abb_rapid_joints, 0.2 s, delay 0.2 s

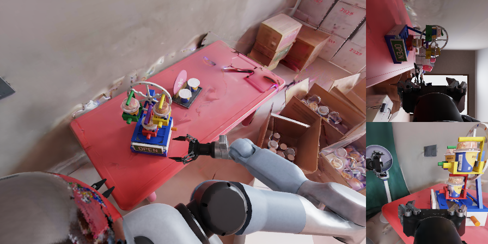R joints -125 41 64 114 49 19 -43, 304 -279 118, 68 70 -20, 72 -70 -1, 89. L joints 22 -13 47 -126 -134 23 26, 279 -11 211, 17 -99 0, 0 0 100, 90. Camera -22 -100 883, 44 -33 -83, -59 -81 0
T_ROB_R: MoveAbsJ [-125.2,41.2,63.8,113.7,49.5,19.4,-43.4], vmax, fine, tool0;
T_ROB_R: g_MoveTo 89.1;
T_ROB_L: MoveAbsJ [22.1,-13.3,46.5,-125.9,-134.1,22.5,25.7], vmax, fine, tool0;
T_ROB_L: g_MoveTo 90.1;

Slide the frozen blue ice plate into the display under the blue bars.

T_ROB_R: MoveAbsJ [-127.9,42.9,66.9,115.3,50.2,19.1,-45.1], vmax, fine, tool0;
T_ROB_R: g_MoveTo 89.9;
